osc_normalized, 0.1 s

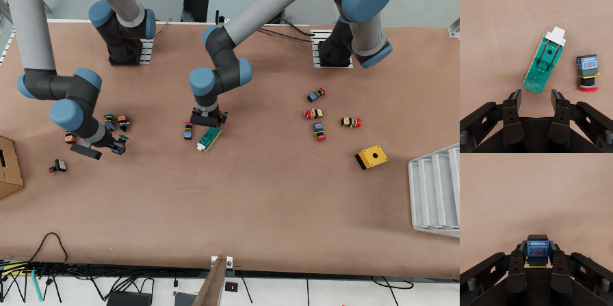R 552 -426 115, 0 0 -100, -30 -95 0, 32. L 427 -61 98, -1 1 -100, -15 -99 -1, 46. Camera 835 35 937, -31 -2 -95, -2 100 -2

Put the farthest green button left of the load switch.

[-0.022, 0.171, 0.000, 0.000, -0.002, 0.038, 1.00, -0.025, 0.137, -0.003, 0.000, 0.000, -0.096, -0.10]
